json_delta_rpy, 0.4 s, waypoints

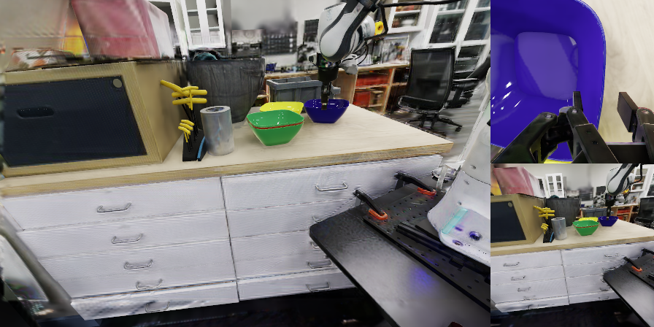R 570 -99 99, 19 -21 -96, -64 71 -29, 40. Camera -96 573 308, 82 -33 -47, -42 -91 -8

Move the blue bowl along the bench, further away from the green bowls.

{"arm": {"position": {"x": -0.4, "y": -3.2, "z": -18.5}, "rotation": {"roll": 0.0, "pitch": -0.4, "yaw": -0.8}, "grip": 0.00}}
